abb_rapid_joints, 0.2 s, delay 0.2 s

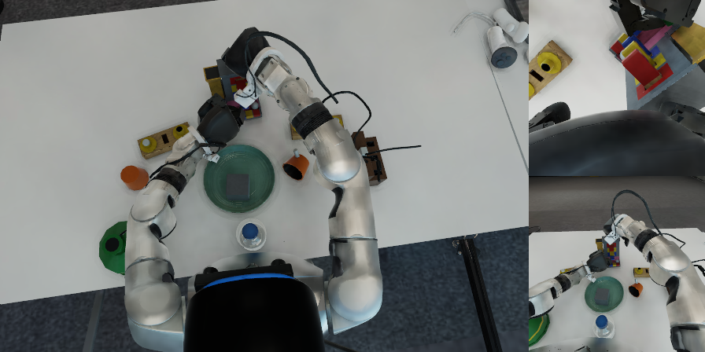R joints -87 -20 77 60 -24 -13 14, 457 -35 168, 16 -16 -98, 64 77 -2, 84, tips -30 34 121, -30 132 123, -53 48 55. L joints -52 21 -73 56 81 11 43, 447 60 53, 78 10 -62, 13 -99 0, 27, tips 25 63 121, 28 106 118, 58 47 55. Camera 61 -17 725, 29 -3 -96, -10 -100 0
T_ROB_R: MoveAbsJ [-86.7,-19.6,77.4,60.5,-23.6,-12.6,14.1], vmax, fine, tool0;
T_ROB_R: g_MoveTo 83.8;
T_ROB_R: Set_thumb [-29.8,34.0,120.9];
T_ROB_R: Set_index [-29.6,132.3,122.6];
T_ROB_R: Set_middle [-53.5,47.8,54.9];
T_ROB_L: MoveAbsJ [-52.0,20.7,-72.8,55.9,80.8,10.8,42.6], vmax, fine, tool0;
T_ROB_L: g_MoveTo 27.2;
T_ROB_L: Set_thumb [24.7,63.0,121.3];
T_ROB_L: Set_index [28.4,106.5,118.0];
T_ROB_L: Set_middle [58.0,46.9,55.4];

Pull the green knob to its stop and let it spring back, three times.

T_ROB_R: MoveAbsJ [-86.4,-19.2,77.7,60.9,-23.6,-13.2,14.6], vmax, fine, tool0;
T_ROB_R: g_MoveTo 90.0;
T_ROB_R: Set_thumb [-29.6,34.8,121.0];
T_ROB_R: Set_index [-29.6,131.9,122.6];
T_ROB_R: Set_middle [-53.5,47.8,54.8];
T_ROB_L: MoveAbsJ [-52.2,20.7,-72.6,55.7,80.4,10.7,42.5], vmax, fine, tool0;
T_ROB_L: g_MoveTo 0.0;
T_ROB_L: Set_thumb [23.0,68.7,120.2];
T_ROB_L: Set_index [27.4,103.1,117.2];
T_ROB_L: Set_middle [58.0,46.9,55.3];
